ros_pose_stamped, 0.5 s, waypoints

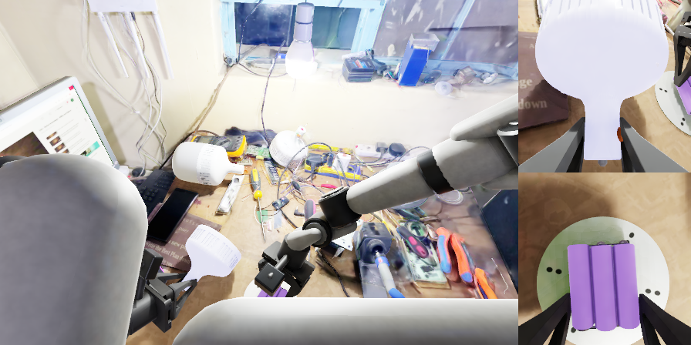R 272 28 25, -41 32 -86, 60 80 1, 55. L 277 216 61, 66 -58 -47, -54 -81 25, 27. Base. Camera 64 61 617, 70 1 -72, 1 -100 0
right_pose: {position: {x: 0.2719, y: 0.0278, z: 0.0252}, orientation: {x: -0.305, y: -0.914, z: -0.089, w: 0.252}}
right_gripper: {position: 0.0550}
left_pose: {position: {x: 0.2770, y: 0.2159, z: 0.0608}, orientation: {x: 0.836, y: -0.187, z: 0.451, w: 0.248}}
left_gripper: {position: 0.0269}
base: {forward: 0.0000, left: 0.0000, turn_left: 0.000}

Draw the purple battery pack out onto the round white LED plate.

right_pose: {position: {x: 0.2740, y: 0.0284, z: 0.0210}, orientation: {x: -0.304, y: -0.915, z: -0.091, w: 0.248}}
right_gripper: {position: 0.0717}
left_gripper: {position: 0.0000}
base: {forward: -0.0002, left: 0.0000, turn_left: 0.000}
